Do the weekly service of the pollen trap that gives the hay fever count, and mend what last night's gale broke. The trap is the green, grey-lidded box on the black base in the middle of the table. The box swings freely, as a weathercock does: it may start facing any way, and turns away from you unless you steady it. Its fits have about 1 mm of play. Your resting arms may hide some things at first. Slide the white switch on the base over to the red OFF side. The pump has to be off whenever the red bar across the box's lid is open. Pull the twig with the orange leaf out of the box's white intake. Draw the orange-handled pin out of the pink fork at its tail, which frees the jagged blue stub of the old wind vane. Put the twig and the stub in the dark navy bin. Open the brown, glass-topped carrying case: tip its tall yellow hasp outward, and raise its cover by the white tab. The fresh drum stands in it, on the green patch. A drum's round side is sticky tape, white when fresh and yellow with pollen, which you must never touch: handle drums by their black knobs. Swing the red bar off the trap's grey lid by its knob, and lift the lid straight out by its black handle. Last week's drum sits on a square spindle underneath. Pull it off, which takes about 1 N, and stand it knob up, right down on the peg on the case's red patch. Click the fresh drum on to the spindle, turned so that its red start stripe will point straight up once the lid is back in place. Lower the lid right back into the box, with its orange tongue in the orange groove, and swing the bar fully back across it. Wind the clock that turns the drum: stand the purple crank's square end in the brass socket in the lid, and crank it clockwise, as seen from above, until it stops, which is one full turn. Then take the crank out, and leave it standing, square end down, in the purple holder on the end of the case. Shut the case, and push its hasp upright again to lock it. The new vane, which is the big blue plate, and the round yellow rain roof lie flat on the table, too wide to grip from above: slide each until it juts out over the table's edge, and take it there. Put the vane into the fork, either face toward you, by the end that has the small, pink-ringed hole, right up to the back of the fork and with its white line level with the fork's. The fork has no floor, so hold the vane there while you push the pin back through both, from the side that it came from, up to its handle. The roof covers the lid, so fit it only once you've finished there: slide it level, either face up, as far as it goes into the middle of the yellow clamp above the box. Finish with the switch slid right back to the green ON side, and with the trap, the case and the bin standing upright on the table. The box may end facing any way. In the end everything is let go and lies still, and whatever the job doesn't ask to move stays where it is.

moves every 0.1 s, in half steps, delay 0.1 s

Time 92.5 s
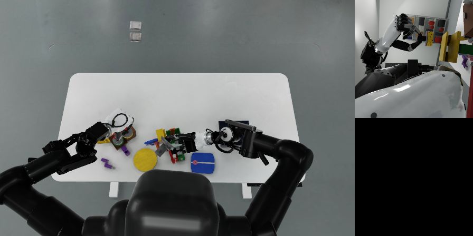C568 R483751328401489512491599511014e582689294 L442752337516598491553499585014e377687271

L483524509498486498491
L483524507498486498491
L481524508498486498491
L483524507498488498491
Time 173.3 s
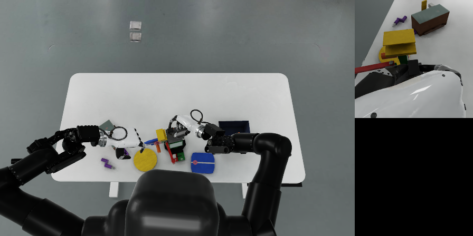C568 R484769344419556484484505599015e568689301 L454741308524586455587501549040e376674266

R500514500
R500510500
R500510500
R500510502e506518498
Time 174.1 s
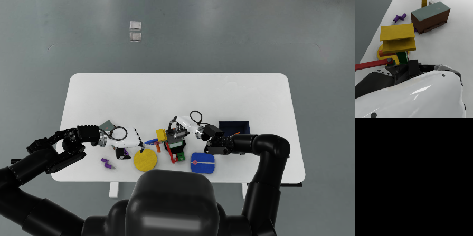C568 R484772344419556484484505599015e568692301 L454741308524586455587501549040e376674267

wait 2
R500502500500500498534 L510508499504504502500
R500502500500500498534 L522514500508508501500
R500502500500500500519 L528516498508512501500
R500500500500500500505 L528518496508512503500
L528518496508510503500
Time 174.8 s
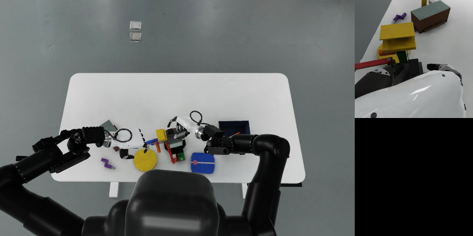C568 R484772344419556484484505599037e568692301 L458743309520589459590500544040e377675269

L522514496506508501500
L522516496506510501496
L524518496508510501500
L528518496508510501500
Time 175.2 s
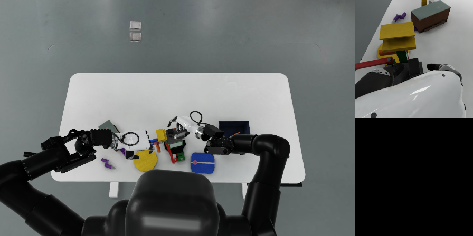C568 R484773344419556484485505599037e568692301 L462746309516592464593498538040e379676273

L528518496508510501500
Re508508497 L528518496508512501500
Re510510497 L522516494506510501500
L522516496506508503500
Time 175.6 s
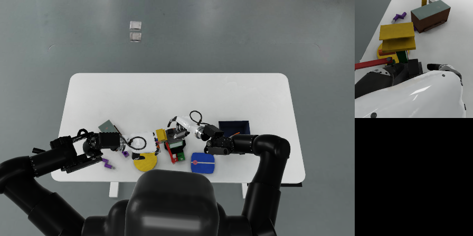C568 R484772344419557484484505599037e568693301 L467748308513594469595497531040e382678277

L524518498508510503500
L528518496508512501500
L528516496508510501500
L526518496508510501500
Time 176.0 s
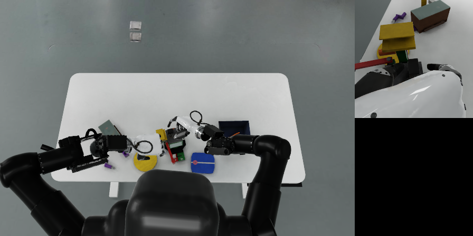C568 R484772344419557484485505599037e569693300 L472751308509596475597497524040e385680281

L524516496506508501500
R508496501 L522516496506508501494
R516490501 L524518498508510503494
R518486503 L526518498508510503500
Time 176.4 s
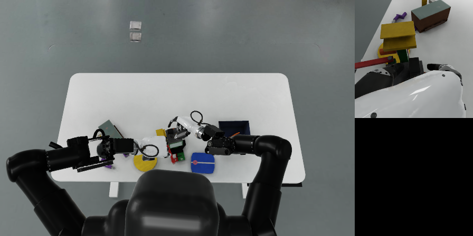C568 R485772344419557484485506599037e570693300 L477754308506598480598497518036e389681285

R520486504 L528518498510510501500
R520488504 L526516498510510501500
R516490505 L522514496506508501500
R520496496498502496505 L518514499504508502500
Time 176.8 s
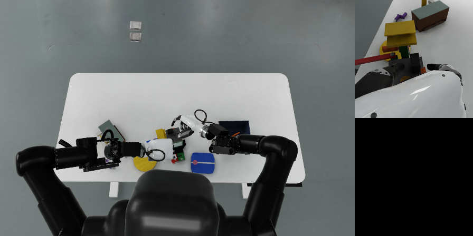C568 R488770344419556484485506599037e573691299 L482757308504599487599498511035e393683288

R523502490496504494505 L518514499506508501500
R527504488496506494500 L518512499506506501500
R527504490495506492500 L518512497506506501500
R527504490495506492500 L518514499506506501500
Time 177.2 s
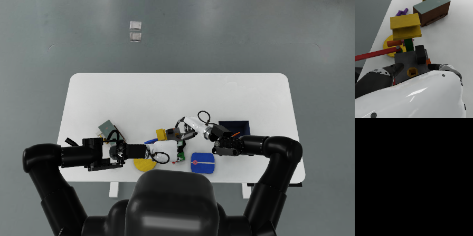C568 R493770342421559485488509599039e575688298 L485759308502600491600498506035e396685291

R523502490496506494500e519496490 L518514499504506502500
R525506490496506494508e519500490 L512510499504506502500
R525508488496504494508 L510508497
R525510488496504494505 L508506499502502500500
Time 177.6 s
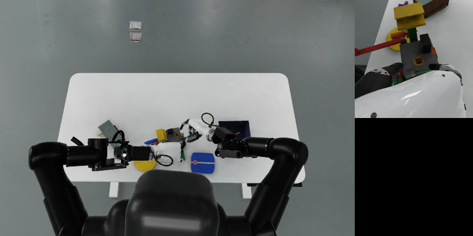C568 R498772339423562485492513599042e578687296 L488761308501600495600499502035e399686292

R525510488496506494500 L508508499502504502500
R525510488496506494500 L508508499504504502500
R525510488496504494500 L508506499
R523508492496504494500 L506506500502502500500
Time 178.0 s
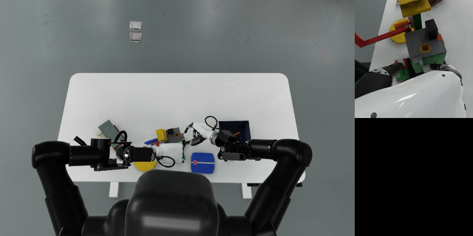C568 R503774336425565486496517598043e580686295 L490762308501600497600499500035e400687293

R521510490496506494508 L504506500
R521512490496506494508 L502504500
R523514488496504494505
R523514490496504494500
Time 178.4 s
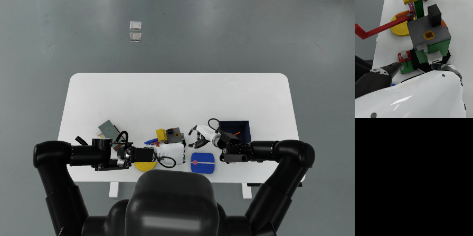C568 R507776334427567486500520598048e582685294 L490762308501600498600499499035e401687294

R523516490496504494500
R521516490496506494500
R523516488496506494500
R523516486496504494500e513508493
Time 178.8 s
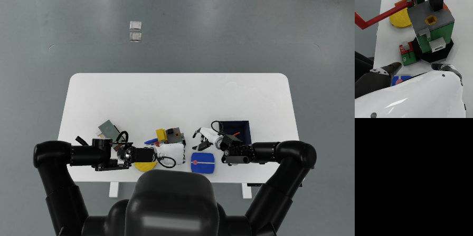C568 R512779332430570486504523597048e583685293 L490763308501600498600499499035e401687294

R515510493e511510493
R512510495498504498506
R515516493496504496506
R519520488496504494500
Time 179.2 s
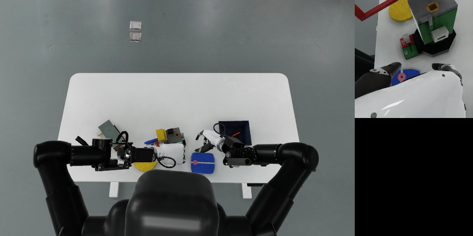C568 R515782330431571486507525596050e584686292 L490763308501600498600499499035e401687294

R521522488496504494500
R519520488496504494500
R521520490496504494500
R521520488496504496500e509514493
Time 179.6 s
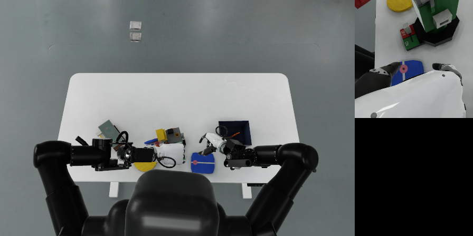C568 R519786328434574486510528595051e585687292 L490763308501600498600499499035e401687294

R521520488496504496500e511514493
R514514495
R510512497498504496500
R512514495
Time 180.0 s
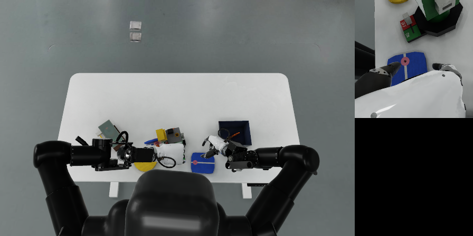C568 R522789326435575485513530594051e586689291 L490763308501600498600499499035e401687294

R511514493498502496500
R513514493
R512514495498502498500
R512514495498504496500
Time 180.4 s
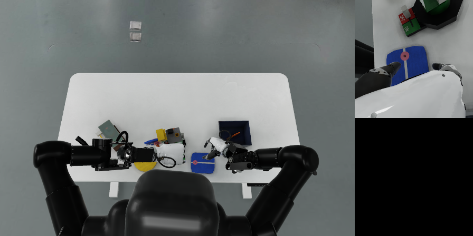C568 R524792325437576485515531594051e586690291 L490763308501600498600499499035e401687294

R510510497
R508510495e509512493
R508510495498502498500e509514493
R510510497
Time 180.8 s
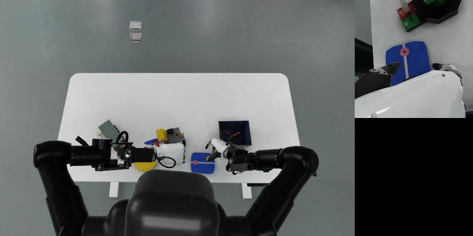C568 R526794324438577485517532593051e586691291 L490763308501600498600499499035e401687294

R506506500
R506504500
R506504500500502498500
R506506500
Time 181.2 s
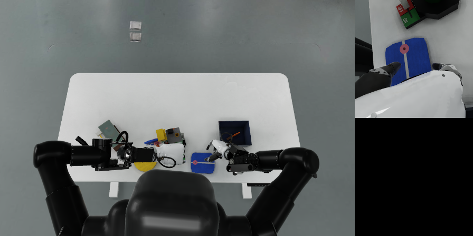C568 R527795323438577485518533593051e587692290 L490763308501600498600499499035e401687294

R504506498
R504506498
R506506500498500498500
R506506500
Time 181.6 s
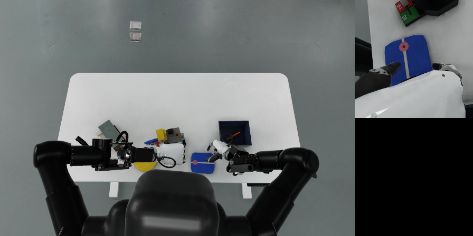C568 R528796323438577485519533592051e587693290 L490763308501600498600499499035e401687294

R504506500
R504506500
R506506498500502498500
R506504498
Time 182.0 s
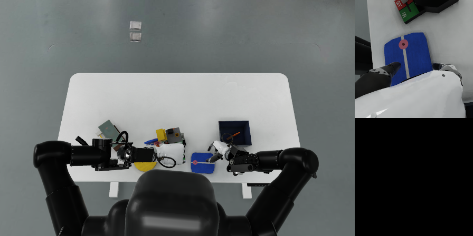C568 R529797323439578485520533592051e587693290 L490763308501600498600499499035e401687294

R504506496
R502504498
hold
hold
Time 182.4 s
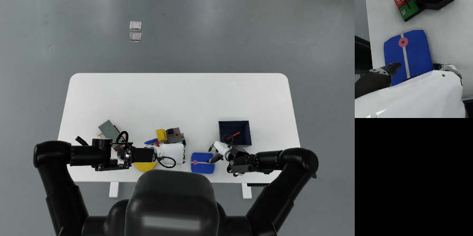C568 R529798322439578485521534592051e587694290 L490763308501600498600499499035e401687294

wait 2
R500512502 L500512500
R500522500 L500524500
R500528496 L500530498
R500500500500500500500 L500500500
R500500500 L500500500
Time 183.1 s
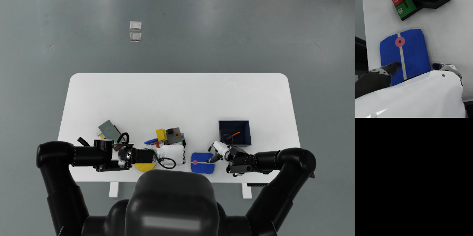C568 R529800323439578486520533592051e586695291 L490767308500600498600500499035e402689294

R498496502
L500504500
hold
hold
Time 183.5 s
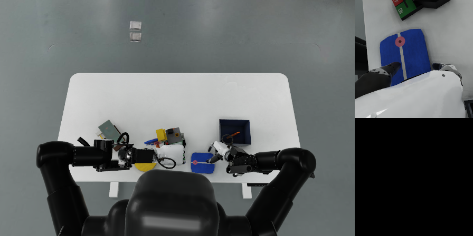C568 R529800323439578486520532592051e586696291 L490767308500600498600500499035e402689294

hold
R498506494508514505510 L500506500500500500482
R493510491517526509510 L500514500502500500482
R492520479511522509509 L500518498500500500508
R490520481507516507506e534574451 L500518498500500500514
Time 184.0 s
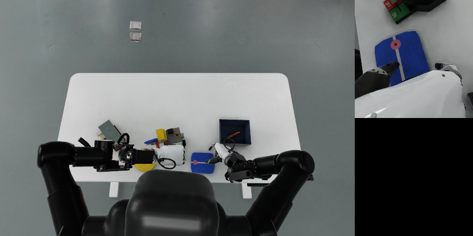C568 R528801323435576500530525592059e587700289 L490768308501600499600499499017e402690294

R501520482502510504500 L500510498500500500506
R510522473496508500500
R512510479500500500500 L502500500500500500476
R516502477 L502500500500500500475
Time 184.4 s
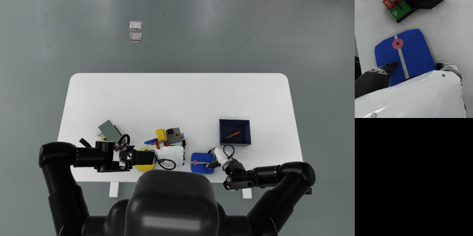C568 R528803320434575505534523591061e592709283 L490770308500600499600500499018e403691294

R518502476 L500500500500500500491
R518502476498498498500 L500500500500500500491
R518502476498494498500 L500500500500500500491e506488503
R518502478e523502468 Le506488503
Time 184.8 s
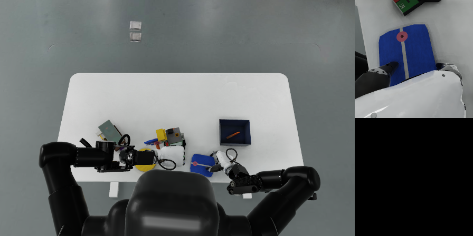C568 R530803315433575504532523592061e595710279 L490770308501600499600499499014e403691294

R513502485498498500500e521508466
R513504483498498500500
R512502481500496500500
R512502481498494500500
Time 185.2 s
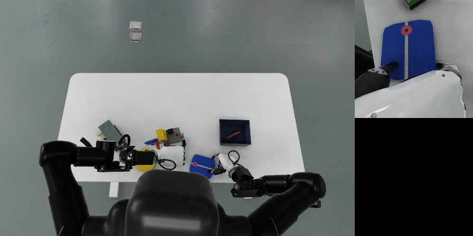C568 R532803312433574502529523593061e598710274 L490770308501600499600499499014e403690295

R511502483
R511502485500496498500e514504473
R509502485e515508469
R511502483498498500500
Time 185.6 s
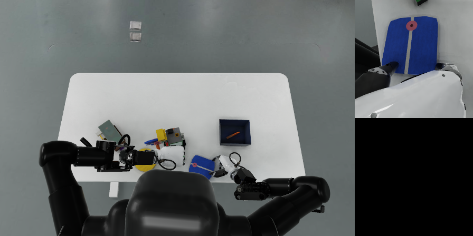C568 R534803310433575499525523594061e600710271 L490770308501600499600499499014e404690295

R507502485
R505500490498496500500
R505500490
R505500490e508504479
